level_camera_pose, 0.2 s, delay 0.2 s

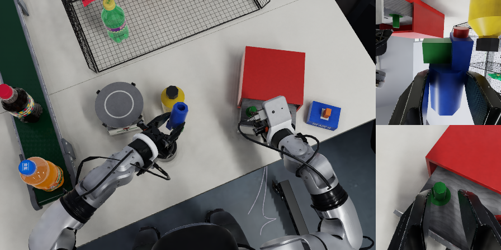R 170 856 287, -31 58 75, 92 0 38, 26. L -27 802 250, 62 37 70, -76 4 65, 32. Camera 941, 0 96 29, 100 0 0
R542714322469558575592500538026 L493700313562537570424504565032

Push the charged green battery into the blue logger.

R542714322468557575592501539028 L493700313562537570424504565000
